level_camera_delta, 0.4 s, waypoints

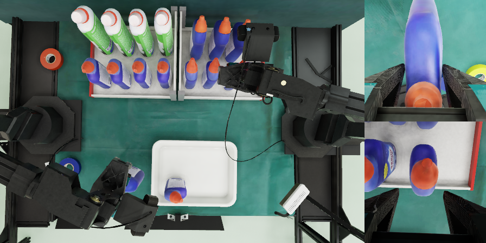R 175 642 148, 2 95 30, 100 -1 -4, 48. L -162 625 -147, -2 100 0, -39 -1 -92, 40. Camera 854, 2 100 3, 100 -2 0

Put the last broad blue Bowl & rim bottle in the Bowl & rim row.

R490440410493444506512 L550470610499457500460
